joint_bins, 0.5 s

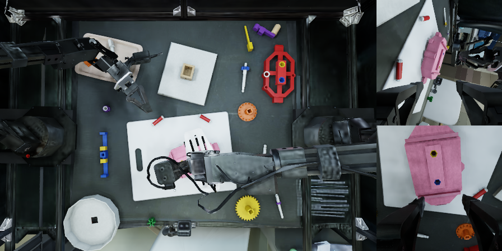R joints 6 12 3 2 68 -10, -57 -41 137, -5 9 -99, 96 28 -2, 52. L joints 47 17 36 -78 76 46, 80 108 114, -69 -67 -29, -12 -29 95, 52. Camera 15 -8 701, 3 -1 -100, 0 -100 1

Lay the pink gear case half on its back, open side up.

134 167 86 123 163 123 209 107 187 64 120 185 126 211
